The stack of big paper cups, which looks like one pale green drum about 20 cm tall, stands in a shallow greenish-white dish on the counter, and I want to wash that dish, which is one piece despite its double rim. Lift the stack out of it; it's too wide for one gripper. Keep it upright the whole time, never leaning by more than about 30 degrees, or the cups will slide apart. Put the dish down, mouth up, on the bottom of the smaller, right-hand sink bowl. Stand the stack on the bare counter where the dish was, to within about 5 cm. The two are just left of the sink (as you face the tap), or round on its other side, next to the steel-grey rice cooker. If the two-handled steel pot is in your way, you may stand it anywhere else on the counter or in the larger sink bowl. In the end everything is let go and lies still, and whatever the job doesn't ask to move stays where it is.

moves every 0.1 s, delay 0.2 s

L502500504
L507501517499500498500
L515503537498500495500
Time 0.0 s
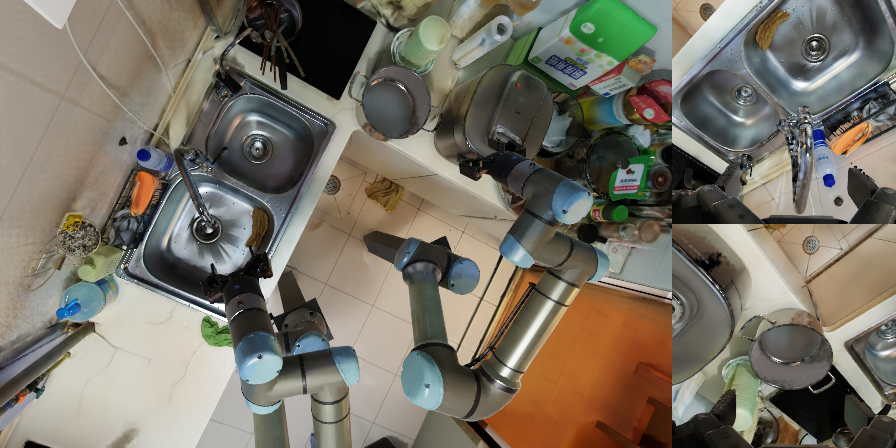C602 R633736281482588544408501460088 L484735218480587544408499461087

L525505557496499493500
L536510572495499492500
L548517585493498491500
L560527593492498490500
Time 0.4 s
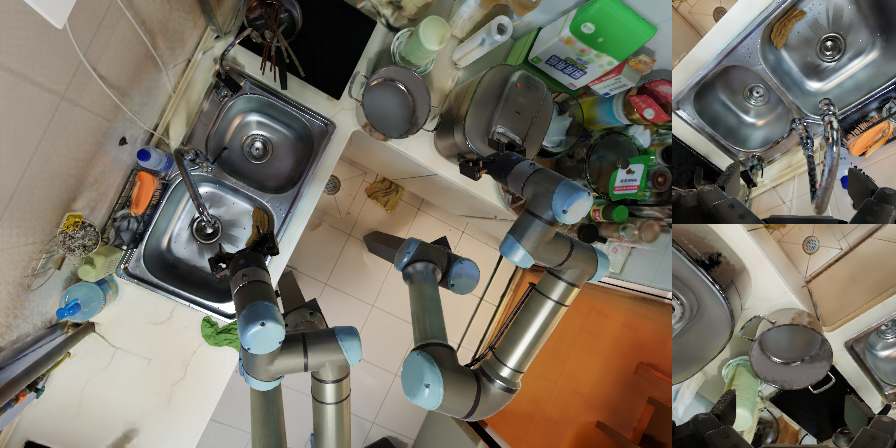C602 R633736281482588544408501460088 L493737236487591540409504460087

L573537599491497490500
L584549598490497491500
L594559594489497492500
L601569585488497493500
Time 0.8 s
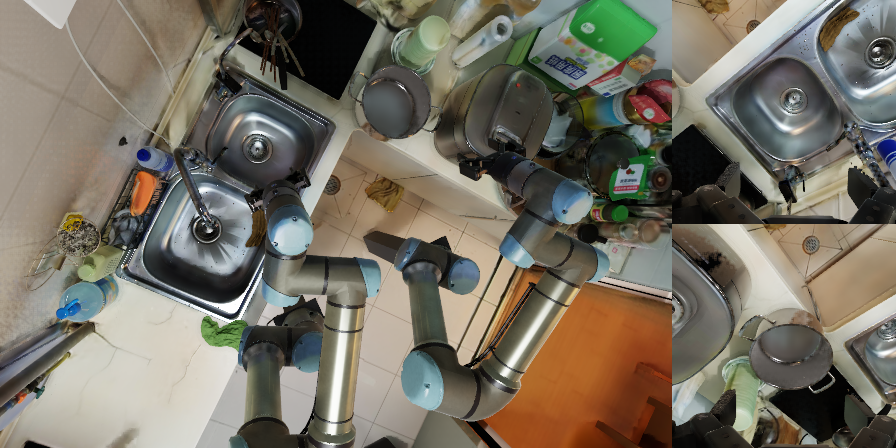C602 R633736281482588544408501460088 L513747266496595531411510457087

L605576573488496495500
L604581560488496496500
L598580546489496497500
L588576533491496498500
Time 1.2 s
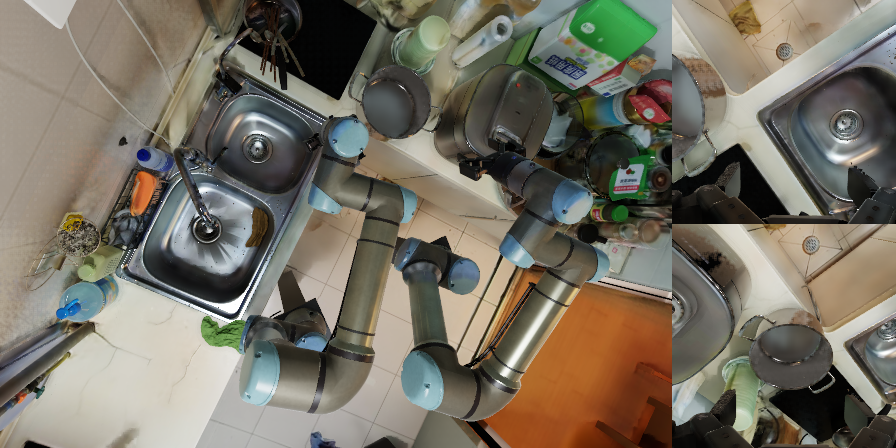C602 R633736281482588544408501460088 L555776299503599514414510450087

L574565521493497499500
L556551513494498500500
L534532507496499500500
L515514503
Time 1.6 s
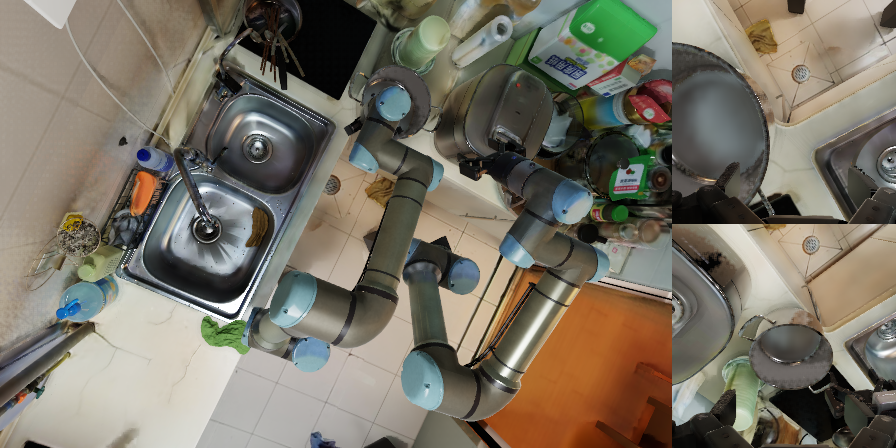C602 R633736281482588544408501460088 L581799308504600505416506446087

L504503500
hold
hold
hold
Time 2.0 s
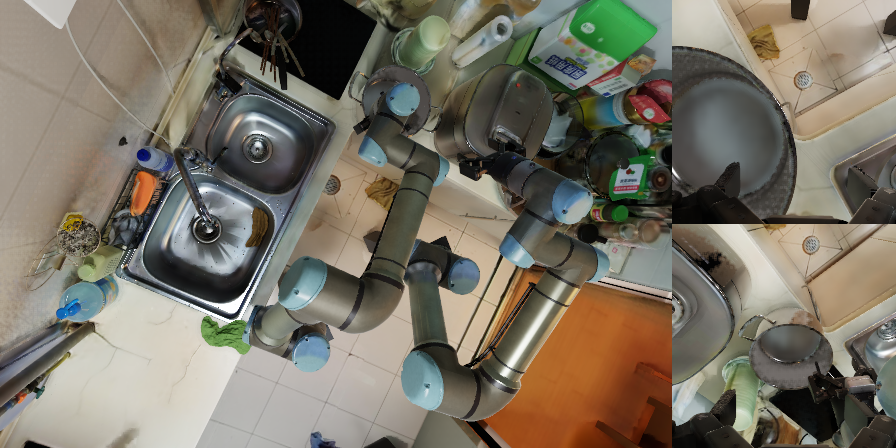C602 R633736281482588544408501460088 L587805309504600502416505445087

L500506500500500500460
L500510501500500500460
L500510500500500500460
L500509500500500500467
L500510500500500500484
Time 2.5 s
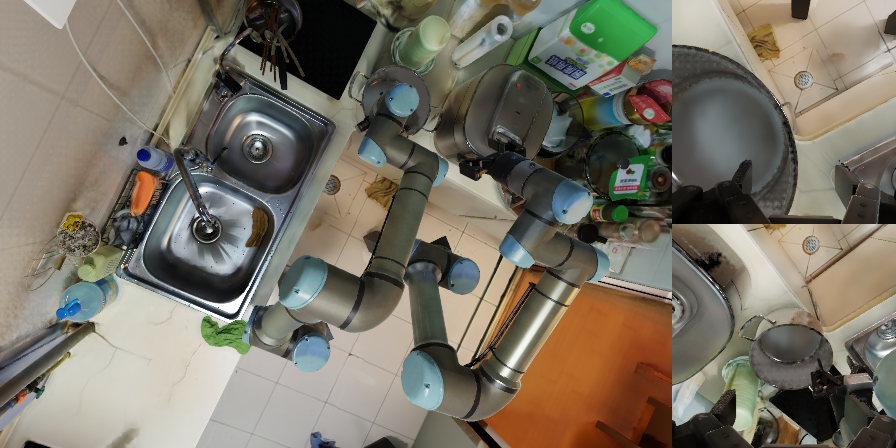C602 R633736281482588544408501460088 L587807309504600503416505445062

L500510500500500500491
L500510500
L499509500
L500509500
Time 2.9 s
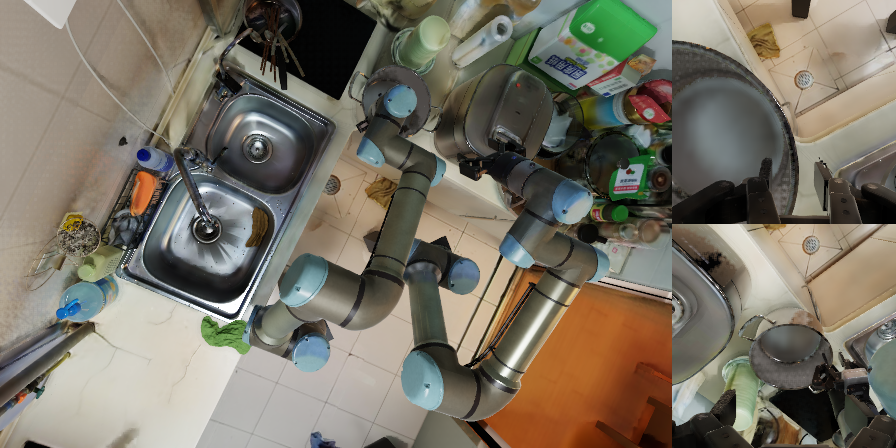C602 R633736281482588544408501460088 L587810309504600503416505445038

L499507500
L500507500
L500507500
L500507500
